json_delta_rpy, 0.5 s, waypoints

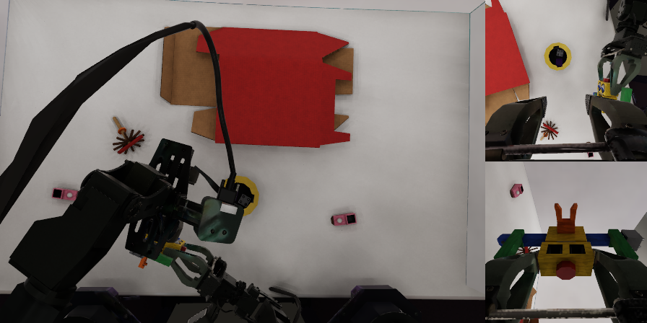R 176 112 167, 58 82 0, 0 0 100, 59. L 276 80 296, -6 -17 -98, -94 33 0, 52. Camera 298 -4 854, 7 -1 -100, -1 -100 1

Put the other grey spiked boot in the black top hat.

{"right": {"position": {"x": 0.1, "y": 0.0, "z": 0.3}, "grip": 0.28}, "left": {"position": {"x": -54.0, "y": 55.5, "z": 31.8}, "rotation": {"roll": 9.3, "pitch": -3.3, "yaw": -4.2}}}
